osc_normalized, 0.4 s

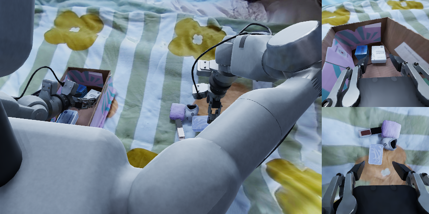R 588 -285 111, 15 9 -98, 98 11 16, 82. L 646 167 49, 75 -27 -60, -30 -95 5, 61. Camera -184 -224 1006, 65 9 -75, 14 -99 1

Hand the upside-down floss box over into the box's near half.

[-0.002, 0.006, 0.001, 0.000, 0.000, 0.000, -0.65, 0.004, -0.005, 0.003, 0.000, 0.000, 0.000, -0.23]
